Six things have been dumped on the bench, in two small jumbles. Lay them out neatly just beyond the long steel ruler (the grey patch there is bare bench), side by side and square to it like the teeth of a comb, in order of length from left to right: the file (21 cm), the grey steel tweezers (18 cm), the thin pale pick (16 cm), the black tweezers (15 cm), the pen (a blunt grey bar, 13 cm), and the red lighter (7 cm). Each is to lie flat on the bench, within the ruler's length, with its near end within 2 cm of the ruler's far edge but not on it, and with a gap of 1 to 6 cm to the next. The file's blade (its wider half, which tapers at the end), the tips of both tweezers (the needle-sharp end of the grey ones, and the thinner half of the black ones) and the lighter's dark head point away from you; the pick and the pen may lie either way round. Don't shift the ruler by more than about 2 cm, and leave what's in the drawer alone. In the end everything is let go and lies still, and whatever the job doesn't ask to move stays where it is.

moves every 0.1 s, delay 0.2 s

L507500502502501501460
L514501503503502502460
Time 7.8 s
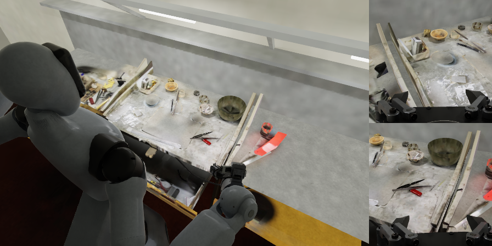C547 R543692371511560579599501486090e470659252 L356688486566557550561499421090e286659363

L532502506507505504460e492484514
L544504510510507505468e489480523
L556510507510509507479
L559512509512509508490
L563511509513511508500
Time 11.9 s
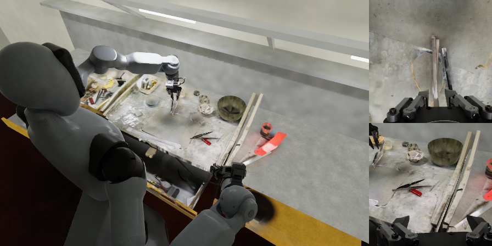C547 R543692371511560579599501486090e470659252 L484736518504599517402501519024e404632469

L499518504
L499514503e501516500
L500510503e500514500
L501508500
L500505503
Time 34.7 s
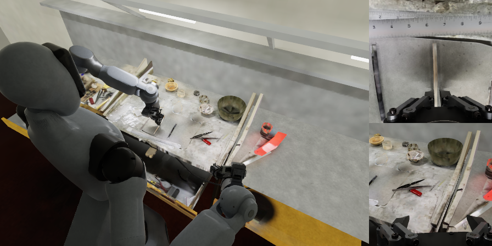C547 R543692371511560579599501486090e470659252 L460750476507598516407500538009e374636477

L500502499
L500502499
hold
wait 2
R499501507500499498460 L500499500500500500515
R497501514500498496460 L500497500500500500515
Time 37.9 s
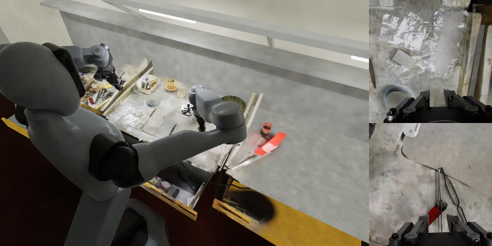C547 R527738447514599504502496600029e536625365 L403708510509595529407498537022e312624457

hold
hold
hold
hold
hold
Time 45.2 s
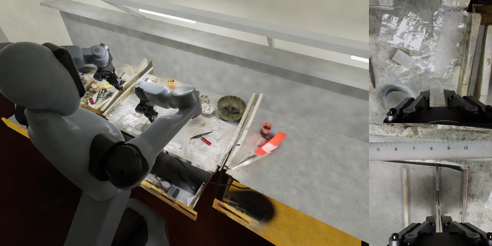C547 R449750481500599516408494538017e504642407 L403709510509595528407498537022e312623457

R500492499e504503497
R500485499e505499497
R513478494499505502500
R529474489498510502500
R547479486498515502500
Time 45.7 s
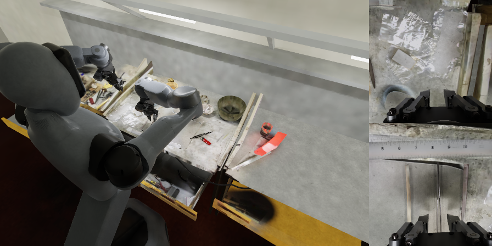C547 R450745481500599515408494540030e507641405 L403709510509595528407498537022e312623457

R551487482497517502500
R555495479497518502500
R554498480497518502500
R555499479497518502500e522486472
R556499480497518501500e519484474
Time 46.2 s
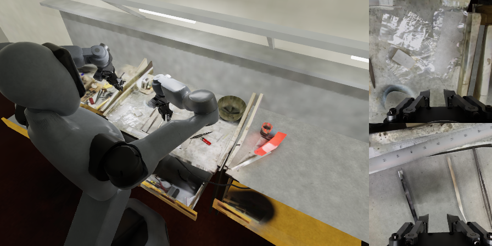C547 R475738473500599510424494564030e520637393 L403709510509595528407498537022e312623457

R559499480497518500500
R558501479497519501500
R557500480497519500500
R554500481497518500500e509489481
R542500486498514500500e505487488
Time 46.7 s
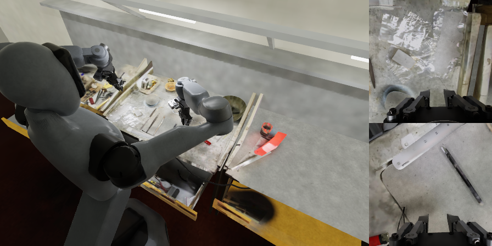C547 R503739462500600504449496586030e530633379 L403709510509595528407498537022e312623457

R536500489498511499500
R521501493499506500500
R513501496499504500500
R505501498e499495501
R502501499e498495502
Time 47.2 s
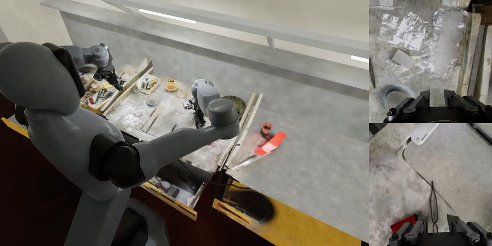C547 R520739456500600501466499594030e533630373 L403709510509595528407498537022e312623457

hold
hold
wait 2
R500505500500498500493
R501510500500495500493
R501518499500496500495
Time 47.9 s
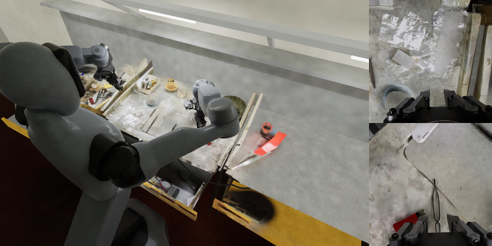C547 R521739456500600501467499594029e533629374 L403709510509595529407498537022e312623457

R501523498500497500500
R500520497e497504506
R500516498e497502506
R501510499
R501508499
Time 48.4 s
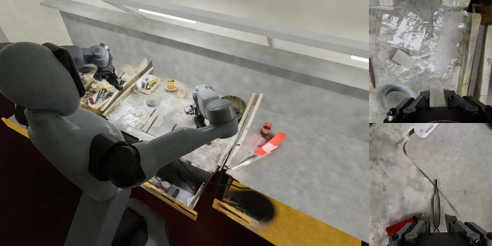C547 R521747456500600501462499592023e532632375 L403709510509595529407498537022e312623457

R500507498
R500506499
R500504499
R500502499
hold
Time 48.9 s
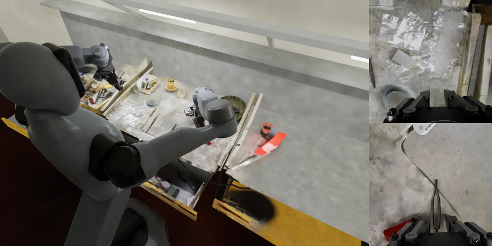C547 R522750456500600501462499592023e532633376 L403709510509595529407498537022e312623457

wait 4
R500501500500500500477
R500501500500500500477
R500501500500500500486
R500501500500500500490
R500502500500500500490
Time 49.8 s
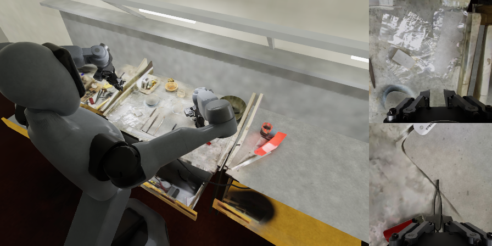C547 R522750456500600501462499592011e532633376 L403709510509595529407498537022e312623457

R500502500500500500490
R500496499
R500491499
R500479500
R500470501
R500474503
R499482502
R499491500
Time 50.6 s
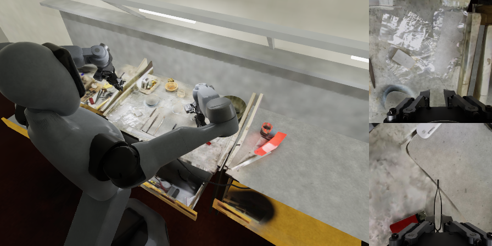C547 R522743455500600501462499592011e532630375 L403709510509595529407498537022e312623457

R499495501e498493501
R499498500e498495502
hold
hold
hold
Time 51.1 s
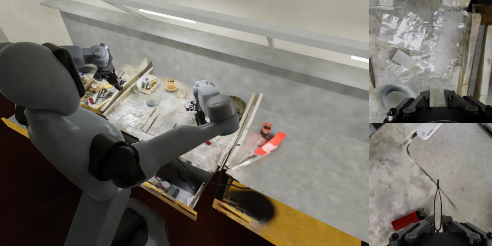C547 R522740455500600501462499592011e532627375 L403709510509595529407498537022e312623457

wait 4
R497494501500499500490
R493489501500498500490
R478485506500491500490
R465485508500485500490
R452489511500480500490
R448493512500478500490e482486524
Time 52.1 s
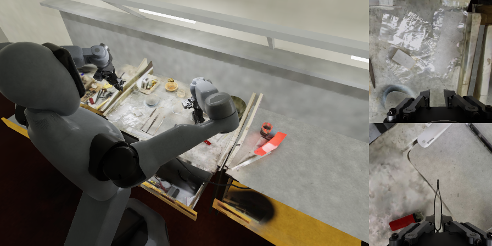C547 R516736457500600501454499589011e530624376 L403709510509595529407498537022e312623457

R444497512500477500490e479488527
R448499511500478499490
R447505510500478500490
R445508512500478500490
R452519509499481500490
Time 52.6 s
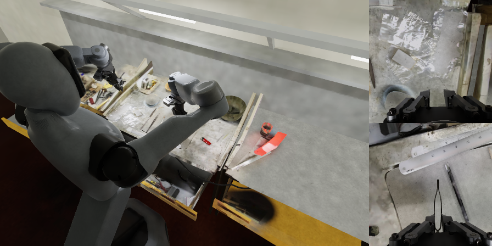C547 R490733463500600501423499564011e522620388 L403709510509595529407498537022e312623457

R458525509500483500490
R475527505500490500490e491528516
R484526503499494500490e496529509
R493522501
R496517501
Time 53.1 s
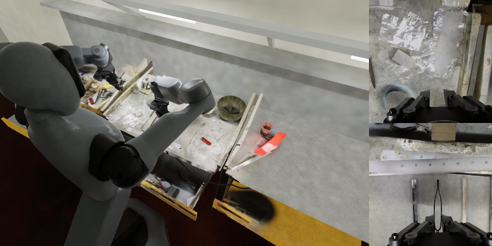C547 R470742467500600501408500540011e514627399 L403709510509595529407498537022e312623457

R500512501
R501511501e503515499
R501508501e504516497
R499506500
R500503500
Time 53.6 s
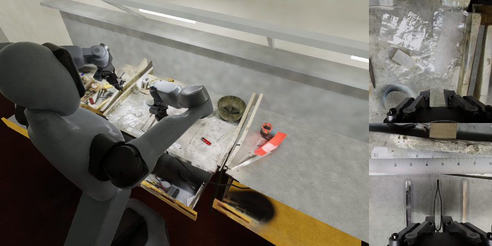C547 R468749467500600500408500538011e513634400 L403709510509595529407498537022e312623457

hold
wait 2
R501500501500500500520
R501498501500500500520
R500498501500500500516
R500498500500500500505
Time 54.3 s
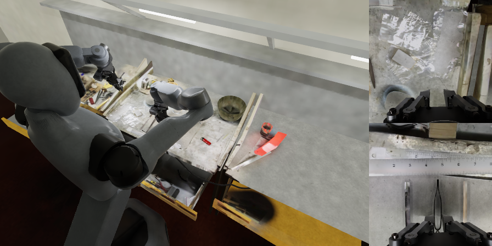C547 R468750467500600500408500538019e514636400 L403709510509595529407498537022e312623457

R501490500e505501496
R501483500e506497494
R512478495501492501500
R526474489502484500500
R541479486503479499500
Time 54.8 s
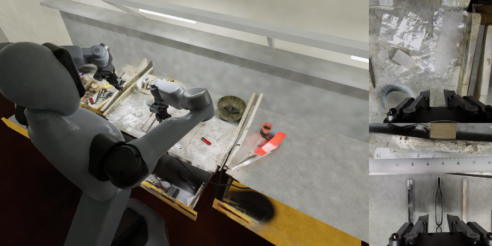C547 R470746467500600500407499536030e515634398 L403709510509595529407498537022e312623457

R542487483502475499500
R545495479500475499500
R556495477500473496500e463408502
R565498472498471495500e477439493
R569498470497469496500e496467484
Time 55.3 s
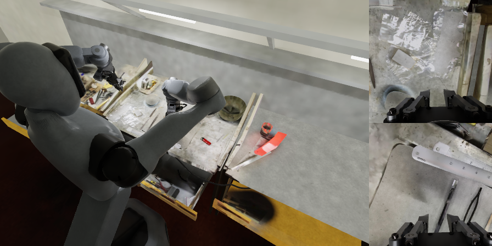C547 R486739462497600505400497499030e520616389 L403709510509595529407498537022e312623457

R565498471496471497500e506483481
R558499475497473499500
R552499481498476499500
R548500483499477500500e497490495
R538500487499482500500e496492499
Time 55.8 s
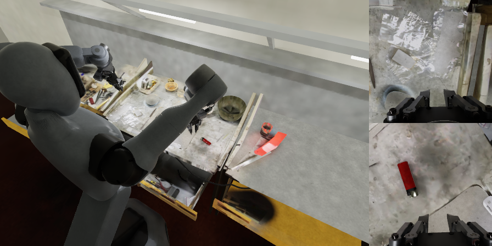C547 R514739449500600501414500449030e517601383 L403709510509595529407498537022e312623457

R534500488499487498500
R519500494500491500500
R513500496500496500500
R506500499
R502500499
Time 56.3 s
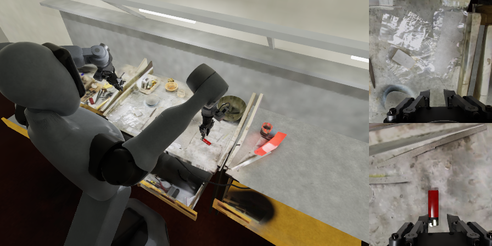C547 R529739443499600500431499428030e518599381 L403709510509595529407498537022e312623457

hold
hold
R501505501500501500507
R501510503500502500507
R500517502500502500505
R499519502
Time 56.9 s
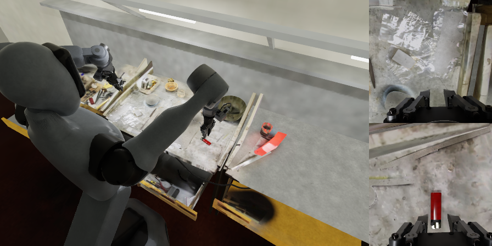C547 R531740444499600500431500428033e518600381 L403709510509595529407498537022e312623457

R499517501
R499513501
R499509502
R499507502
R499505502
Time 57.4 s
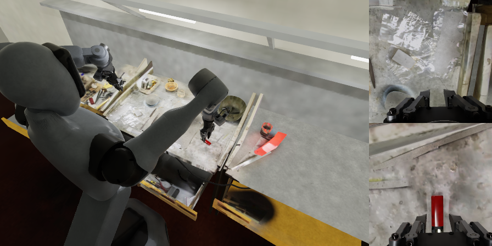C547 R531748444500600500430500429036e519605384 L403709510509595529407498537022e312623457

R499504501e505507498
R499503501e504505498
hold
hold
hold
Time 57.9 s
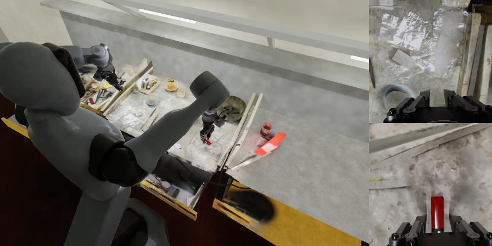C547 R531750444499600500430500429036e520607384 L403709510509595529407498537022e312623457

R499500501500500500464
R499500501500500500464
R500500501500500500475
R500500500500500500481
R500500500500500500481
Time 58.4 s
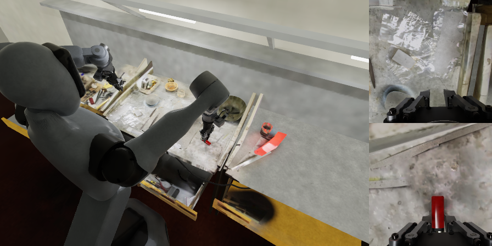C547 R531750444499600500430500429020e520607384 L403709510509595529407498537022e312623457

R500500500500500500481
R500495500
R500489500
R500478500
R500472499
R501476499
R502484499
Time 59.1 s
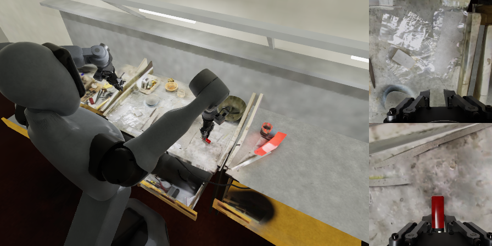C547 R530744445499600500430500429020e520604382 L403709510509595529407498537022e312623457

R501494498
R502498498
R501500498
R501500498
hold
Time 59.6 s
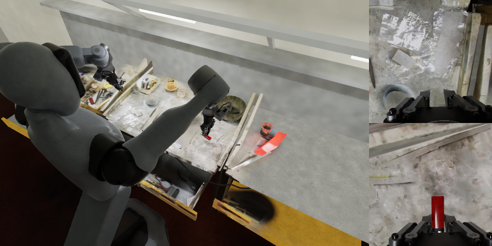C547 R530739445499600500430500429020e519600380 L403709510509595529407498537022e312623457

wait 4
R497494501500503500490
R494488501500506500490
R481485505500514500490
R470486507500521501490
R460491508500525501490
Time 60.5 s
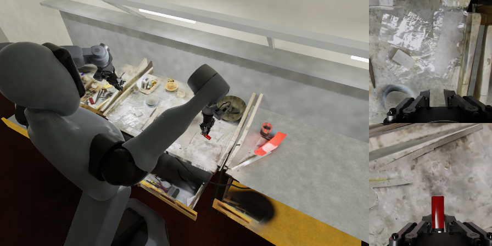C547 R529736444500600500424500435020e518598380 L403709510509595529407498537022e312623457

R458495508500528500490e482489514
R456499507500528501490e474486521
R461500506499528499490
R462501505499528499490
R459501507500528500490
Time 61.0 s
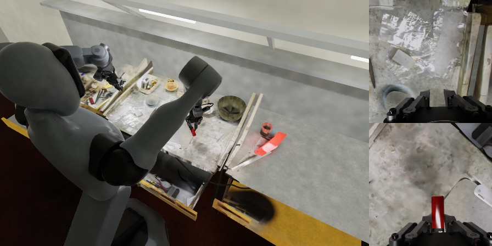C547 R510733449499600501402499481019e511594384 L403709510509595529407498537022e312623457

R461510508500527500490
R465519506500526499490
R475527503500519499490e507525514
R483531501499511500490e523535507
R486527501500507503490
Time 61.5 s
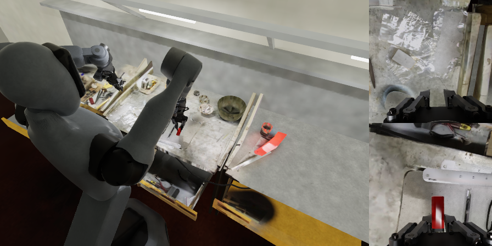C547 R491738453501600501405500531019e500593394 L403709510509595529407498537022e312623457

R492520503
R499514503e518523498
R499511502e522525495
R496508503
R496505503
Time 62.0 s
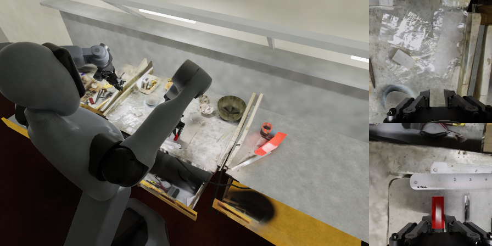C547 R488748452500600500408500538020e508605396 L403709510509595529407498537022e312623457

R500503502e508510497
R500501502e508509497
R498501502
R498500502
hold
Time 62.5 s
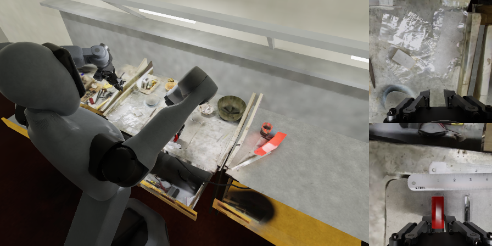C547 R488750453500600501408499538020e512610394 L403709510509595529407498537022e312623457

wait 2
R500499501500500500515
R500498501500500500515
R500498500500500500513
R500498500e511510493
R500491500e513508490
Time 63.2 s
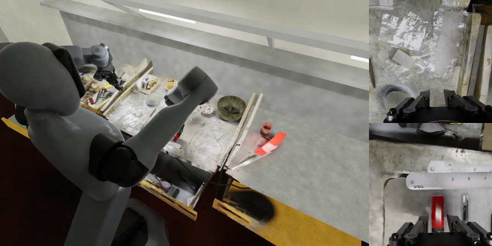C547 R488750453499600501408499539031e513610394 L403709510509595529407498537022e312623457

R497487499
R495471503501500500500
R496459506503500499500
R494448513506499497500e505477480
R492443515507499497500e505477479
